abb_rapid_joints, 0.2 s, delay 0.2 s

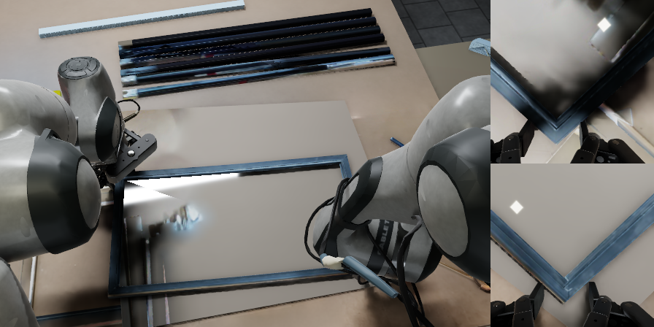R joints 18 11 -16 -164 29 174 -67, 333 -282 16, 0 0 -100, 63 -77 0, 56. L joints 0 41 -5 -104 6 145 133, 643 201 17, 0 0 -100, -62 78 0, 57. Camera -8 44 986, 54 -11 -83, -19 -98 0
T_ROB_R: MoveAbsJ [18.0,11.0,-15.7,-164.3,29.3,174.0,-66.5], vmax, fine, tool0;
T_ROB_R: g_MoveTo 55.8;
T_ROB_L: MoveAbsJ [0.2,40.6,-4.9,-104.3,5.7,144.9,132.8], vmax, fine, tool0;
T_ROB_L: g_MoveTo 56.7;

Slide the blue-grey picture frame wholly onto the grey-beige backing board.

T_ROB_R: MoveAbsJ [16.0,11.9,-16.5,-162.5,27.9,172.8,-69.7], vmax, fine, tool0;
T_ROB_R: g_MoveTo 56.2;
T_ROB_L: MoveAbsJ [-0.8,39.6,-4.6,-106.2,5.6,145.8,130.3], vmax, fine, tool0;
T_ROB_L: g_MoveTo 56.2;
